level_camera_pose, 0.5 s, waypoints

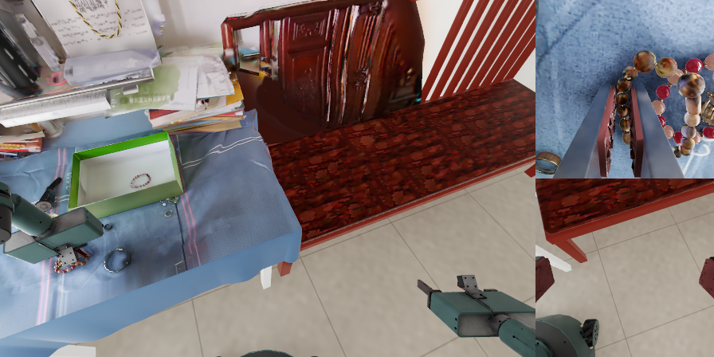R 408 623 143, -3 77 63, 100 2 2, 86. L -462 639 225, 0 100 0, -89 0 -46, 7. Base. Camera 653, 0 81 58, 100 0 0
R602656286497577563600502502086 L385660306500600500411500454007 B500500500

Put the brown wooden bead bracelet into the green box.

L385643306499600499411498454000
